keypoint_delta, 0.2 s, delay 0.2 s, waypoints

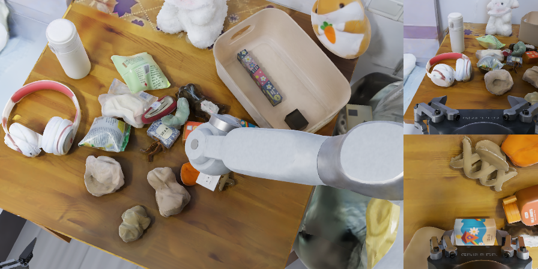R 95 1125 422, 24 87 43, -88 1 47, 67. L -355 968 173, 24 58 78, 96 0 -29, 102. Camera 1156, 0 94 35, 100 0 0

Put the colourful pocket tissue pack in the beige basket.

R498398505466505506542503474
